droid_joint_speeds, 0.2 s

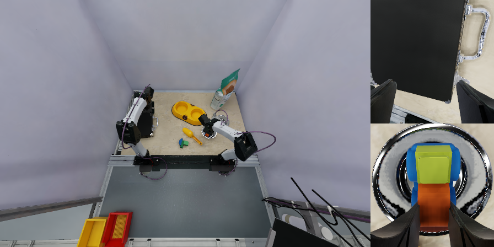R joints 35 80 49 -48 27 63, 230 -209 64, 39 -29 -88, -54 -84 4, 29. L joints -8 99 94 -70 -23 -12, 340 316 182, 28 36 -89, 16 -93 -32, 67. Camera -175 -3 959, 48 0 -88, 0 -100 0

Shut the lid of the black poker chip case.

[0.01, 0.01, 0.01, 0.00, 0.02, 0.00, 1.00, 0.00, 0.02, 0.03, -0.03, 0.02, -0.03, 0.22]
